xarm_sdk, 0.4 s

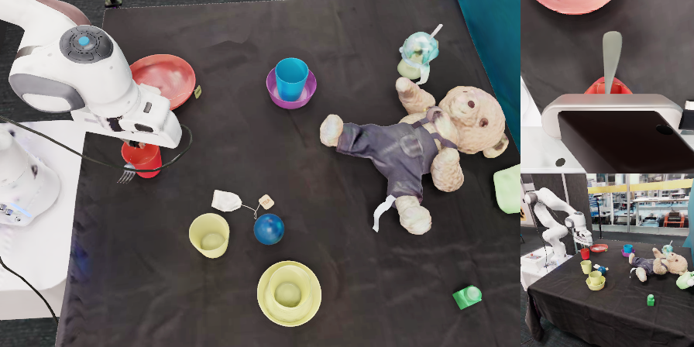R 317 -22 112, 0 1 -100, 96 -28 0, 3. Camera 542 -483 851, 3 45 -89, 100 -6 0
arm.set_servo_cartesian([317.4, -22.0, 112.3, -179.9, -0.8, 74.0])
arm.set_gripper_position(33)

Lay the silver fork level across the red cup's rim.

arm.set_servo_cartesian([318.2, -23.0, 102.3, -180.0, -0.7, 74.0])
arm.set_gripper_position(0)
